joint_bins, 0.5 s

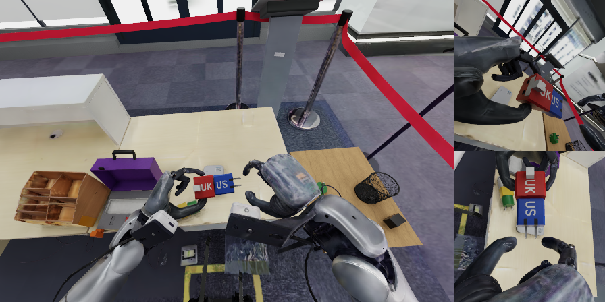R joints -15 -10 26 -119 49 30 11, 379 -71 301, 36 52 -77, 88 7 47, 34, tips 72 97 128, 60 139 130, 38 110 68, 21 117 74, -1 120 70. L joints -16 6 -36 -83 -19 13 -22, 390 34 267, 20 -96 -21, -88 -8 -47, 48, tips 54 -89 137, 45 -156 139, 17 -116 74, -1 -125 83, -22 -128 77. Camera 227 -33 638, 58 1 -82, -3 -100 -3

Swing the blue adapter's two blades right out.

127 134 135 131 134 127 131 166 128 107 132 130 139 130 128 128 128 128 128 128 128 128 128 125 132 122 128 133 133 130 86 128 128 128 128 128 128 128 128 128 128 128 128 128 128 128
